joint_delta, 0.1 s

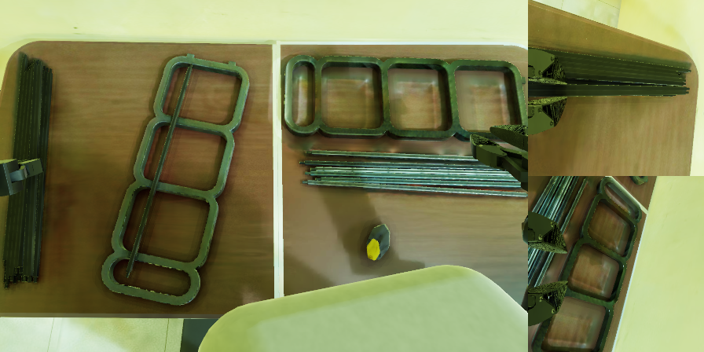R joints -4 -15 -9 -134 49 76 85, 450 -309 181, 64 31 -71, 43 -90 -1, 36. L joints 23 58 25 -103 80 59 21, 386 532 49, 48 9 -87, 18 -98 -1, 15. Camera 152 49 846, 29 2 -96, 7 -100 0

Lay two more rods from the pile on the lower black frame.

R500500500500500500500501 L504503523489515514508485
